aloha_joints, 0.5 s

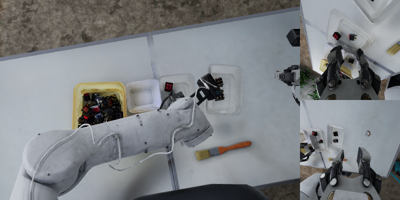R joints -75 -7 69 -101 4 15 54, 406 -425 191, 36 17 -92, -5 -98 -20, 41. L joints 15 -99 14 -69 29 23 -65, 387 -124 102, 34 -7 -94, -86 -43 -28, 40. Camera 204 2 1078, 22 -4 -97, -18 -98 0
[0.255, -1.736, 0.238, -1.203, 0.506, 0.393, -1.129, 0.33, -1.305, -0.126, 1.209, -1.767, 0.065, 0.263, 0.947, 0.34]

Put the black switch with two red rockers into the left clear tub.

[0.198, -1.571, 0.181, -1.441, 0.531, 0.426, -1.214, 0.34, -1.305, -0.126, 1.209, -1.767, 0.065, 0.263, 0.947, 0.34]
